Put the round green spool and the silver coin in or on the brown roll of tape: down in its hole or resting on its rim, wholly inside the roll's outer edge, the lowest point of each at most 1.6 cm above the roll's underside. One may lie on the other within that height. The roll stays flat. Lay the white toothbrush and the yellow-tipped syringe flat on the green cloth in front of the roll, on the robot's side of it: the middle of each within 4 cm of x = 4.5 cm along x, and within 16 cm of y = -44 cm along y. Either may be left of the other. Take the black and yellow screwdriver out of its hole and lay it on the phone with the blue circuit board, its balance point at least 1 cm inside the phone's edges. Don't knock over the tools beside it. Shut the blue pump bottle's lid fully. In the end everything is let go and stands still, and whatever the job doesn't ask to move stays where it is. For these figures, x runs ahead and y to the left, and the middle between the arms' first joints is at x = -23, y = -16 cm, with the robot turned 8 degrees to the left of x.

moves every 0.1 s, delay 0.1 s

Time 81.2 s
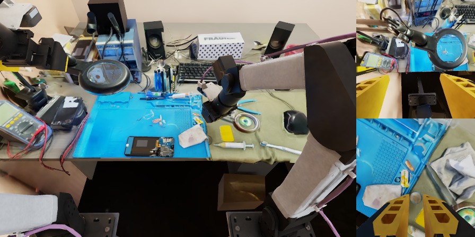C552 R531632354479594527586504551021 L425565336498589546600502500093

R565465512515507503500
R565468509514506502500
R553477507513504501500
R541485508512501500500
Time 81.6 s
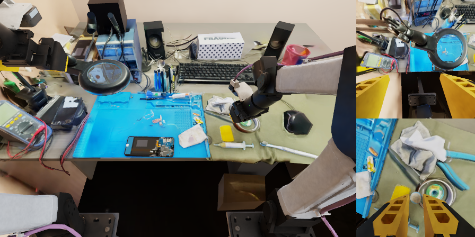C552 R555631353482593532592505539021 L425565336498589546600502500093

R522490511512498500500
R510490518514496500500
R504486523515496499500
R502482525515497499500
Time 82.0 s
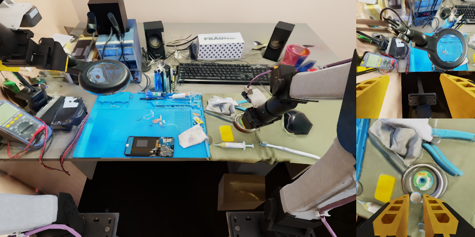C552 R562635349482593530593506537021 L425565336498589546600502500093

R503478526514498499500
R503477526514498499500
R503477525514498499500
R503477525514498499500
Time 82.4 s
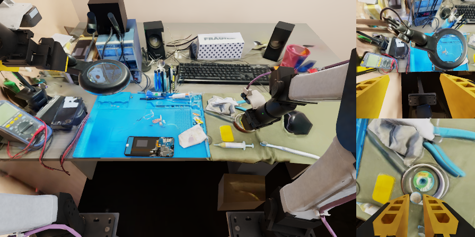C552 R562635349481593531592506538021 L425565336498589546600502500093

R503478523512499499500
R503480519510499499500
R503481515508500499500
R502484511507500499500
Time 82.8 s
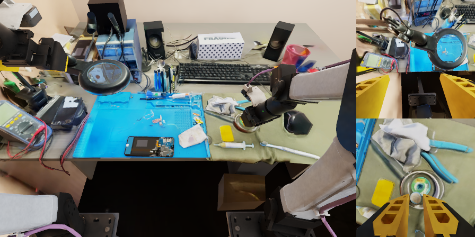C552 R563633353481591537592503539021 L425565336498589546600502500093

R501491506504500500500
R500497502
hold
R500502499
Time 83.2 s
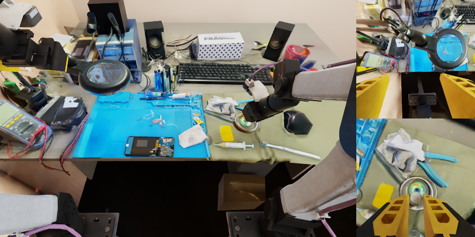C552 R563629355481589542592501540021 L425565336498589546600502500093

R500503498
R500503498
R500503498
R500503498
R500503498
R500503498
R500503498
R500511498
R500519498
R500524497
R500526496
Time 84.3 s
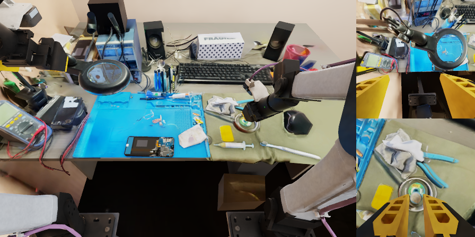C552 R563631356481589542592501540021 L425565336498589546600502500093

R500523495
R500519497
R500514497
R499511496
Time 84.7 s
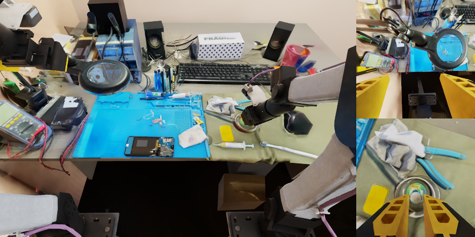C552 R564635356481589542592501540021 L425565336498589546600502500093

R499510495498500500514
R499510494498500500510
R499510494498500500506
R499509494
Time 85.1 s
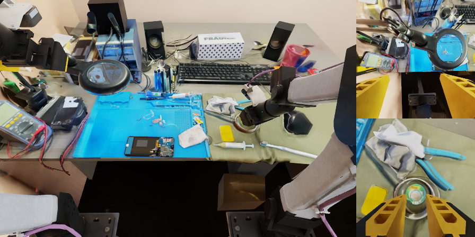C552 R564636356481588543592501540031 L425565336498589546600502500093

R499509494
R499506496
R500499499
R500493500
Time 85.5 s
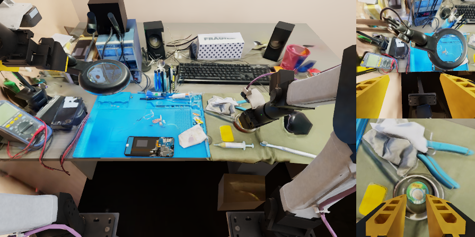C552 R563638355481589541592502540031 L425565336498589546600502500093

R500487500
R500481501
R498471502
R497460504
R489448511
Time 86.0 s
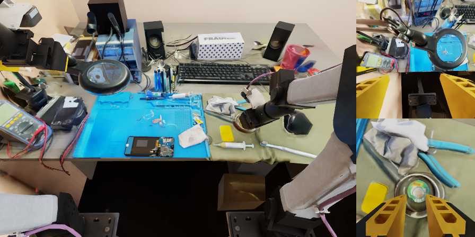C552 R563636354481590540592502540031 L425565336498589546600502500093

R480442514
R469452515506494507500
R464465513510489514500
R460477514514484520500
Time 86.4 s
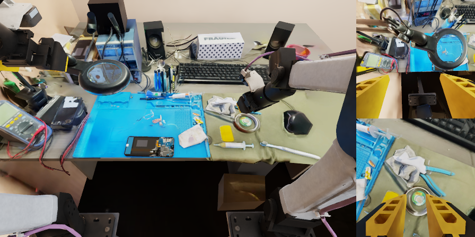C552 R558623361477586545590501544031 L425565336498589546600502500093

R452479521519480523500
R447480528523477524505
R445483531525476525505
R442482532526474526505
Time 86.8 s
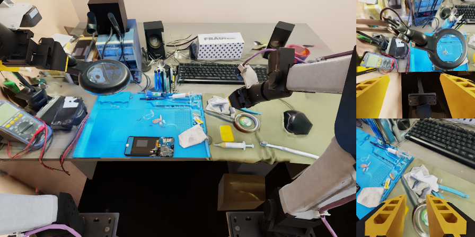C552 R547620366453572551581512558034 L425565336498589546600502500093

R441478532528473526500
R442474531529474526500
R442472531529474527500
R442470530526478524500
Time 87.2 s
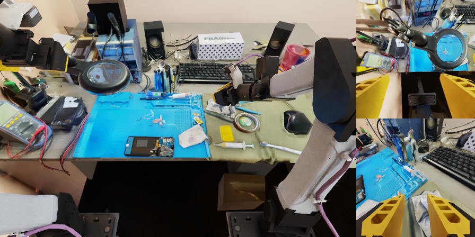C552 R532621374427546549562515577036 L425565336498589546600502500093

R443468531524481521500
R445466530519487514500
R447469530514492510500
R457475524509496506500
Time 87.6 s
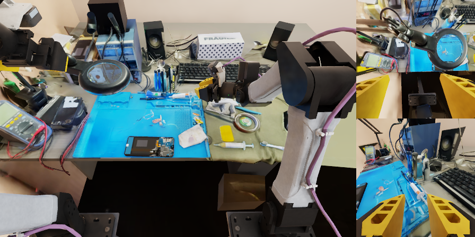C552 R516619382413524542545510589036 L425565336498589546600502500093

R466483520505499504500
R481489514502501502500
R491492513501503501500
R496493511501503501500
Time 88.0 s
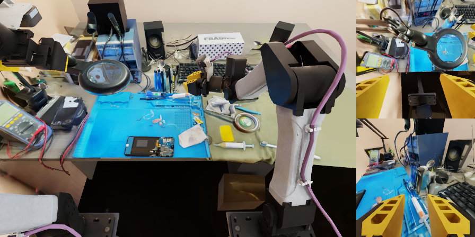C552 R507616385410519538540507591036 L425565336498589546600502500093

R496493510501503501500
R496493510501503501500
R496493510501503501500
R496494508
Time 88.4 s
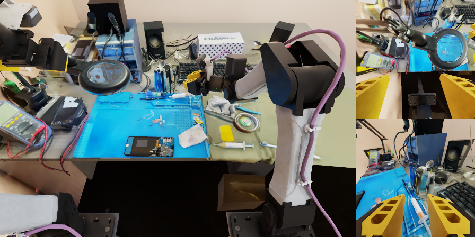C552 R507615386410519539541508591036 L425565336498589546600502500093

R497496505
R498499502
hold
hold
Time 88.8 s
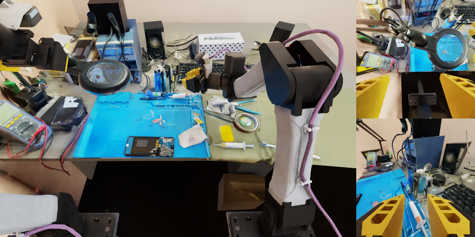C552 R506614388411518541543507590036 L425565336498589546600502500093

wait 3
R494500501
R489499503
R484499505
R483499505
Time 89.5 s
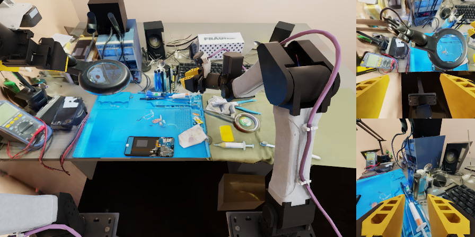C552 R504614389410518541542507590036 L425565336498589546600502500093

R485500506
R486501506
R488502507
R489502506
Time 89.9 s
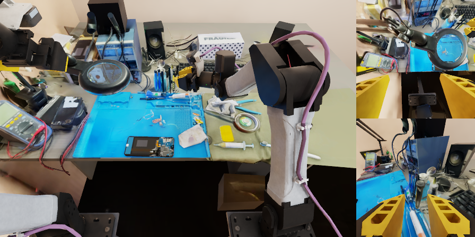C552 R497614390410518540542506591036 L425565336498589546600502500093

R491502505
R493501504
R496501503
R499501502
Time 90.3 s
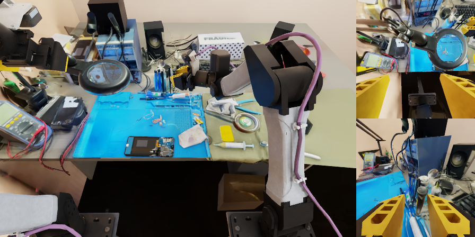C552 R495614391410518540542506591036 L425565336498589546600502500093

R501502501
R501503501
R501503501
R501503501
R501502500
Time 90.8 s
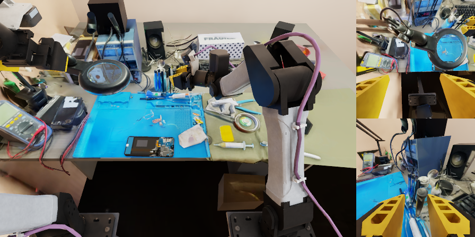C552 R494614392410518541542506590036 L425565336498589546600502500093

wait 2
R501501500499500499495
R501501500499500499495
R501501500500500499495
R501501500500500499495
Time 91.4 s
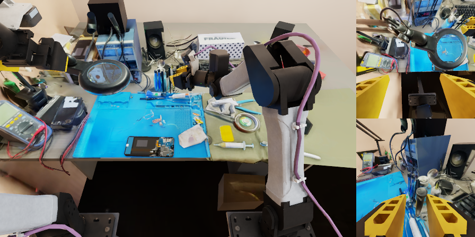C552 R494614392411518541543507590032 L425565336498589546600502500093

R501500500500500500495
R501500500500500500495
R500499500501500500495
R501500500501500500495
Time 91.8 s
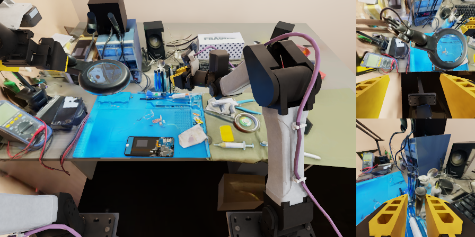C552 R494615392411518541543507590026 L425565336498589546600502500093

R500500500500500500495
R501500500500500500495
R500500500500500500495
R500500500500500500495
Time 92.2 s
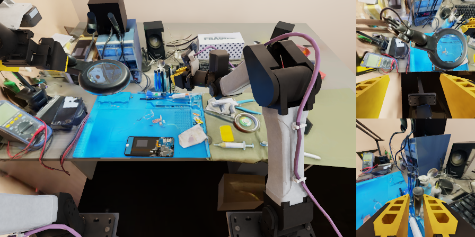C552 R494615392411518541543507590019 L425565336498589546600502500093

R500500500500500500495
R500499500500500500495
R500500500500500500495
R500499500500500500495
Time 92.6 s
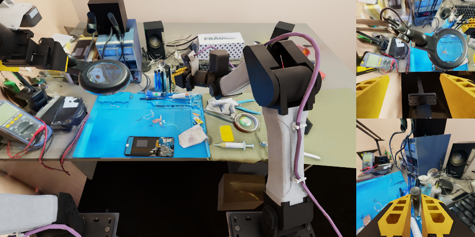C552 R494615392411518541543507590013 L425565336498589546600502500093

R500500500500500500495
R500500499500500500495
R500497499500500500508
R500495499
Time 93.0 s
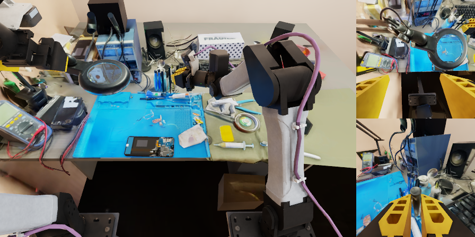C552 R494615392411518541543507590012 L425565336498589546600502500093

R500492499
R500489499
R500486499
R500483499
R500483499
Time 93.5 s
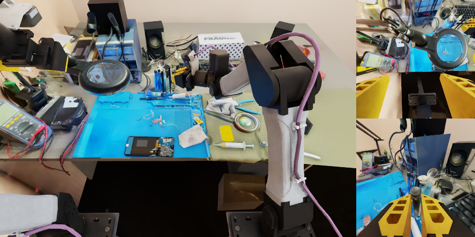C552 R494615392411519541543508590012 L425565336498589546600502500093

R500484499
R500484498
R500483498
R500483498
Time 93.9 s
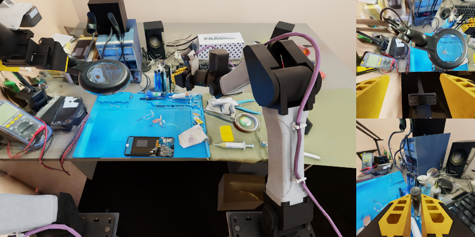C552 R494615392411519541543508590012 L425565336498589546600502500093

R500483498
R500484498
R500488498
R499494498
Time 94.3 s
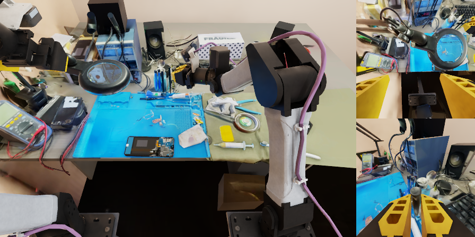C552 R495611392411520542544507590012 L425565336498589546600502500093

R499499499
hold
hold
R502490499501499501490
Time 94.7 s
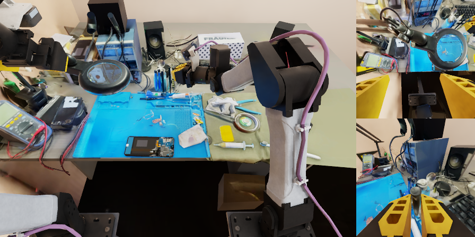C552 R495610392411519542544507590012 L425565336498589546600502500093

R506479500
R513468509501503500490
R520458519501507500490
R527459534501512500490
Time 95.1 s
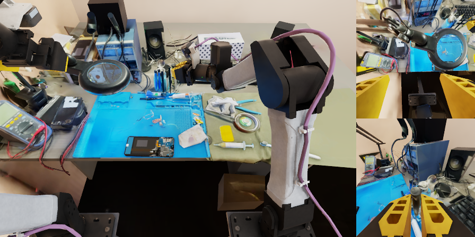C552 R495606392411519541543507590012 L425565336498589546600502500093

R530467543500517500490
R519480550498521500490
R507490554496523499490
R492499556495524499490
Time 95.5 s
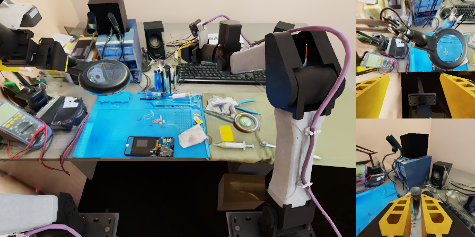C552 R501590404416515553554503584012 L425565336498589546600502500093

R481514557493524499490
R470531543490519499490
R466537533490515498490
R472536521491512498490
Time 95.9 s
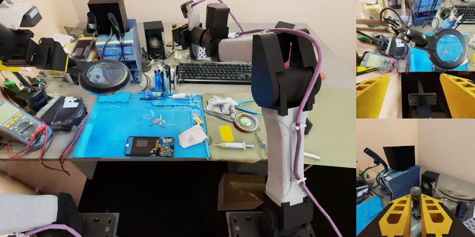C552 R493584417425513565566502575012 L425565336498589546600502500093

R478529516493510498490
R484526512495508499490
R486525511496507499490
R489526511496506499490
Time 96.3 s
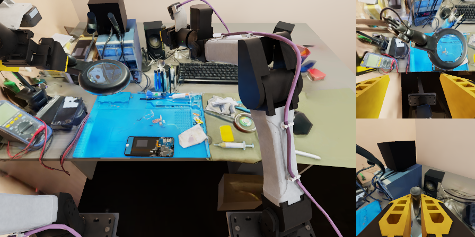C552 R485586419428516568569504572012 L425565336498589546600502500093

R490526510496506498490
R494526510496505498490
R497525509497505498490
R499524509497505499490
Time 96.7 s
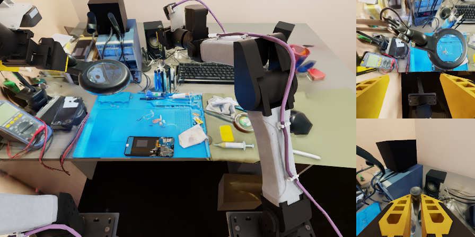C552 R482586419429517569570505571012 L425565336498589546600502500093

R499525509497504499490
R499525509497504499490
R499525509497504499490
R499522507497503499490
